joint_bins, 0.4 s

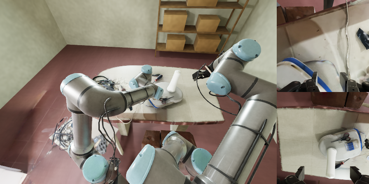R joints 44 -127 109 -94 -71 -41, 371 -334 442, 48 -2 -88, 2 100 -1, 88. L joints 48 -67 99 -122 -90 -17, 529 -34 98, -1 0 -100, 42 91 0, 47. Camera -126 39 940, 65 -1 -76, -5 -100 -3

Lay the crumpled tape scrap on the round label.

128 128 128 128 128 128 255 154 116 147 121 128 89 135
